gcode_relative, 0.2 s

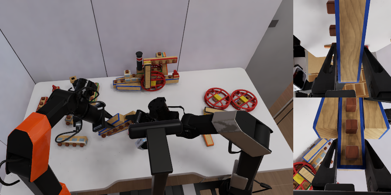R 260 61 157, 51 72 -46, -9 58 81, 32. L 259 133 142, 10 -58 -81, 99 4 9, 31. Camera -175 45 830, 62 -7 -78, -11 -99 0

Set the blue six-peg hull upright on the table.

T1 G91 G1 X-0.2 Y0.3 Z-0.4 A0.0 B0.0 C0.0 S0.0
T2 G91 G1 X0.4 Y0.1 Z0.2 A0.0 B0.0 C0.0 S49.9
